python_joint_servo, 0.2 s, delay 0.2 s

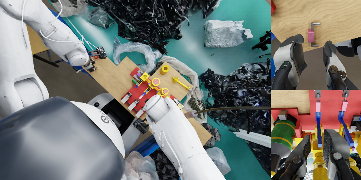R joints 62 -77 -56 -126 -79 -35 -17, 282 -108 243, 0 3 -100, 0 100 3, 18. L joints -42 -59 95 -128 -41 11 0, 215 315 92, 2 -5 -100, -33 -94 4, 27. Camera 241 -31 985, 6 6 -100, 69 -73 0
right.servo_j([1.089, -1.351, -0.985, -2.193, -1.383, -0.618, -0.300])
right.gripper.move(0.018)
left.servo_j([-0.727, -1.025, 1.663, -2.240, -0.720, 0.186, 0.000])
left.gripper.move(0.027)

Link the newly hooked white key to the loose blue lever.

right.gripper.move(0.017)
left.servo_j([-0.715, -1.051, 1.655, -2.229, -0.732, 0.209, -0.027])
